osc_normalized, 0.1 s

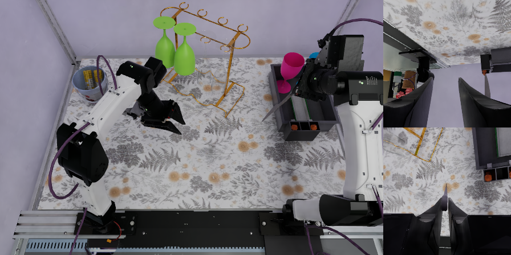R 305 -277 333, 69 11 -72, -14 -95 -28, 6. L 264 63 196, -14 -39 -91, 94 -34 0, 35. Camera -173 11 945, 50 1 -86, 1 -100 -1

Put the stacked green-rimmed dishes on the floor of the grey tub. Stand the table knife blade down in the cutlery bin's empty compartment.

[0.023, -0.083, 0.011, -0.045, 0.003, 0.013, 1.00, 0.000, 0.000, 0.000, 0.000, 0.000, 0.000, 0.24]
